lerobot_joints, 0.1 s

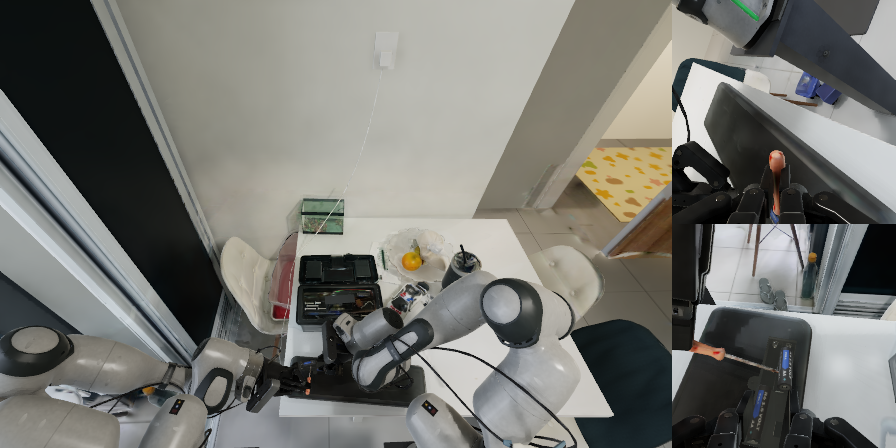R joints 129 -37 -114 -165 -19 186 -67, 296 -14 61, -3 58 -82, 100 6 0, 34. L joints 77 57 -54 -173 53 178 133, 216 36 84, -12 -79 -60, -36 60 -71, 10. Camera -88 -31 1146, 69 -3 -73, -3 -100 2
{"right_j1.pos": 128.8, "right_j2.pos": -36.9, "right_j3.pos": -114.3, "right_j4.pos": -164.8, "right_j5.pos": -18.6, "right_j6.pos": 185.7, "right_j7.pos": -67.2, "right_grip.pos": 38, "left_j1.pos": 77.5, "left_j2.pos": 57.2, "left_j3.pos": -54.4, "left_j4.pos": -173.5, "left_j5.pos": 52.9, "left_j6.pos": 177.8, "left_j7.pos": 133.2, "left_grip.pos": 11}

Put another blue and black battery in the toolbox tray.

{"right_j1.pos": 128.9, "right_j2.pos": -36.4, "right_j3.pos": -113.9, "right_j4.pos": -164.9, "right_j5.pos": -18.3, "right_j6.pos": 185.7, "right_j7.pos": -66.7, "right_grip.pos": 38, "left_j1.pos": 77.4, "left_j2.pos": 56.7, "left_j3.pos": -54.5, "left_j4.pos": -173.6, "left_j5.pos": 52.9, "left_j6.pos": 178.1, "left_j7.pos": 133.0, "left_grip.pos": 0}
